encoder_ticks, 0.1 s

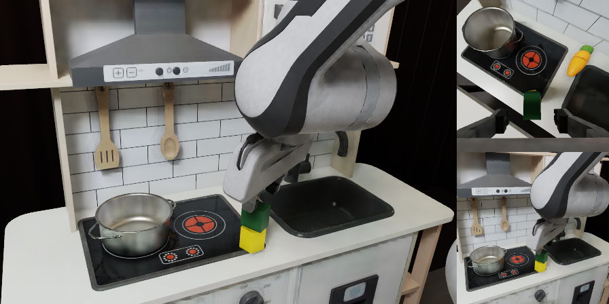R joints 8 -25 4 -167 11 152 16, 354 72 99, 15 9 -98, 52 -85 0, 56. Camera -114 359 399, 83 -40 -39, -42 -91 5
2134,1767,2096,144,2171,3776,2230,56

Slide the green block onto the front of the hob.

2141,1824,2094,156,2179,3819,2222,56
